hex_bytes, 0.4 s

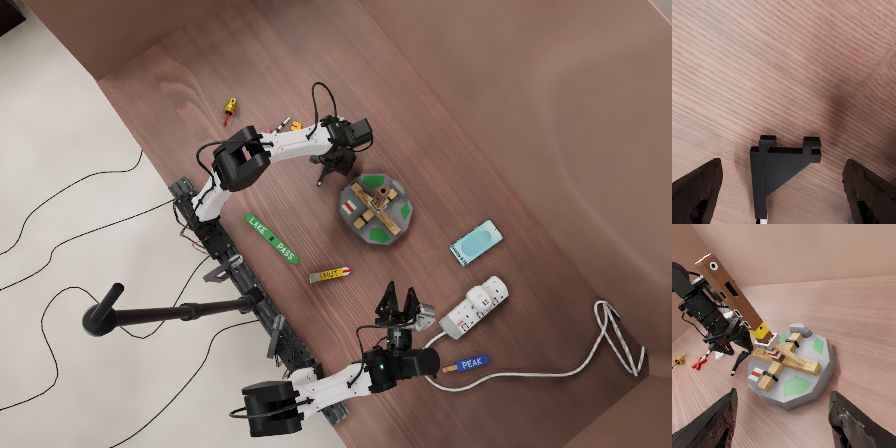R 154 1197 19, 9 25 96, 86 47 -20, 50. L -9 1382 378, -2 100 -1, 92 2 -40, 70. Camera 1406, 0 99 15, 100 0 0

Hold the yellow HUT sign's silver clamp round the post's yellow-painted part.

6CF7C097C75A615AE27C07CB7D27D48447AD80044D
